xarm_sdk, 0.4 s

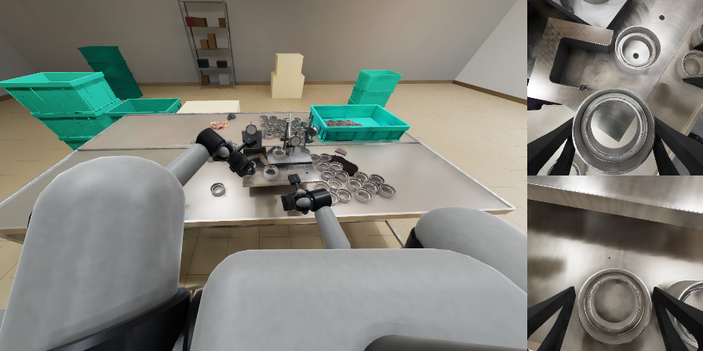R 466 -78 30, 56 15 -81, 26 -97 0, 82. L 544 124 166, 34 -44 -83, -78 -63 1, 69. Base. Camera 65 60 605, 70 -1 -71, -1 -100 0
right.set_servo_cartesian([466.3, -78.2, 30.1, 179.7, -35.6, 15.0])
right.set_gripper_position(774)
left.set_servo_cartesian([544.2, 123.9, 166.1, 179.2, -33.9, -50.8])
left.set_gripper_position(650)
base.move(0.0, 0.0, 0.0)

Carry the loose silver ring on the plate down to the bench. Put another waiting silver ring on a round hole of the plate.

right.set_servo_cartesian([462.5, -89.0, 70.5, 180.6, -36.6, 14.5])
right.set_gripper_position(850)
left.set_servo_cartesian([565.9, 26.6, 164.1, 179.7, -33.4, -57.6])
left.set_gripper_position(532)
